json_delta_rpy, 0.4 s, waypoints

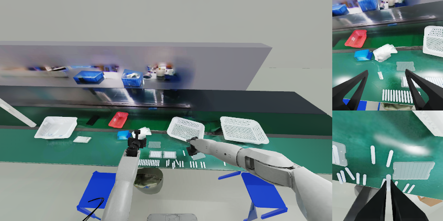R 556 -169 66, -1 0 -100, 22 -98 0, 9. L 604 280 250, 79 7 -61, -1 -99 -12, 90. Base. Camera 157 59 1012, 71 0 -70, 0 -100 0

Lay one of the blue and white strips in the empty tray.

{"right": {"position": {"x": 13.9, "y": -26.1, "z": 0.0}, "rotation": {"roll": -0.3, "pitch": -0.7, "yaw": 0.0}, "grip": 0.07}, "left": {"position": {"x": 0.5, "y": 0.8, "z": 0.5}, "rotation": {"roll": 0.0, "pitch": 0.1, "yaw": 0.1}, "grip": 0.99}, "base": {"forward": -0.3, "left": 0.0, "turn_left": 0.0}}
